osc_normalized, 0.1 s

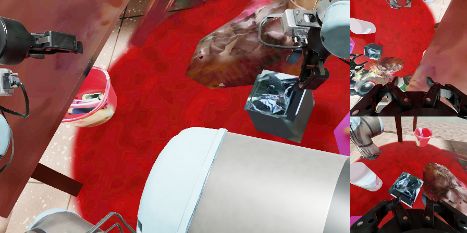R 450 -69 140, -11 53 -84, 98 22 1, 67. L 365 316 409, 47 1 -88, -3 100 0, 88. Camera 1 -203 868, 39 44 -81, 18 -90 -40

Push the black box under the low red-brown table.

[0.000, 0.002, 0.002, 0.000, 0.000, 0.000, -0.51, 0.000, 0.000, 0.000, 0.000, 0.000, 0.000, -1.00]
